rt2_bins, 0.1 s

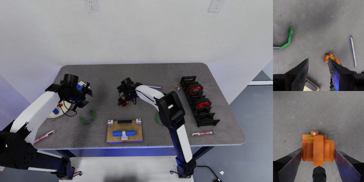R 424 14 62, 34 31 -89, 67 -75 -1, 55. L 351 217 182, 46 -24 -85, 70 -49 52, 35. Camera -126 -53 815, 64 -1 -76, -1 -100 0

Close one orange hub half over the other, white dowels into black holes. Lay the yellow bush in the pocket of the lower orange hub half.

0 128 130 128 128 128 128 214 128 128 128 128 128 128 151
